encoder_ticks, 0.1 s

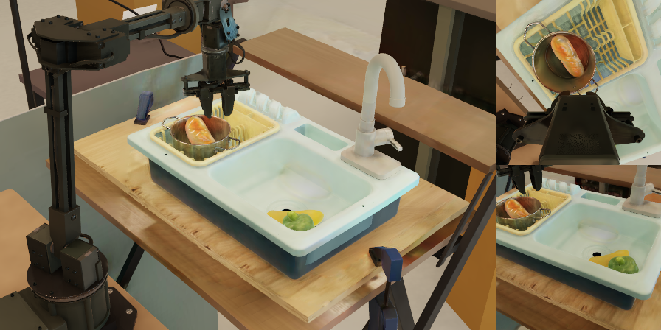R joints 17 6 1 -2 83 -45, 312 90 155, -1 -3 -100, 88 -47 1, 22. Camera -275 -656 665, 55 63 -54, 76 -65 1
2246,2121,2057,2027,2996,1536,22

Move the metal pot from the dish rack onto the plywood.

2252,2171,2020,2039,2977,1508,22
